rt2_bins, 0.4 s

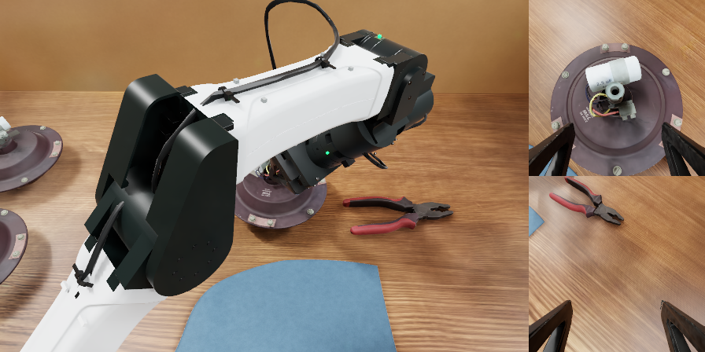R 249 -418 172, 48 38 -79, 61 -79 0, 71. L 393 -28 127, 43 44 -79, 71 -71 -1, 70. Camera 1 -1 531, 67 3 -74, 3 -100 -1

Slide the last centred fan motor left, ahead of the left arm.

0 128 128 128 128 128 128 58 139 140 111 127 128 141 61
